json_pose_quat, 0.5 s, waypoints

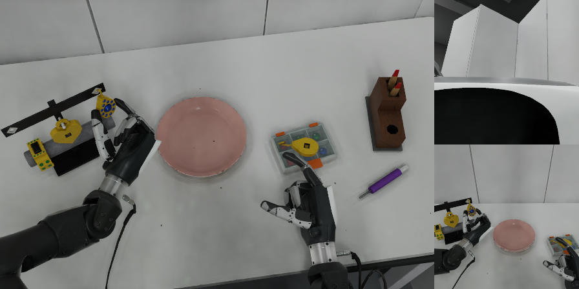R 386 -112 139, 35 69 63, 86 -51 8, 96, tips -64 94 175, -57 212 162, -41 122 106, -58 127 97, -85 124 93. L 592 203 147, 79 39 47, 57 -76 -32, 41, tips -5 121 187, -6 183 181, 5 124 115, 23 129 113, 45 130 116. Camera -3 63 1093, 45 -7 -89, -14 -99 0
{"right": {"position": [0.386, -0.112, 0.139], "rotation": [0.432, -0.353, -0.243, -0.794], "gripper": 0.096, "thumb": [-0.064, 0.094, 0.175], "index": [-0.057, 0.212, 0.162], "middle": [-0.041, 0.122, 0.106], "ring": [-0.058, 0.127, 0.097], "little": [-0.085, 0.124, 0.093]}, "left": {"position": [0.592, 0.203, 0.147], "rotation": [0.345, -0.512, -0.022, -0.786], "gripper": 0.041, "thumb": [-0.005, 0.121, 0.187], "index": [-0.006, 0.183, 0.181], "middle": [0.005, 0.124, 0.115], "ring": [0.023, 0.129, 0.113], "little": [0.045, 0.130, 0.116]}}

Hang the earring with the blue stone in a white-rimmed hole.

{"left": {"position": [0.598, 0.209, 0.137], "rotation": [0.345, -0.513, -0.022, -0.786], "gripper": 0.021}}
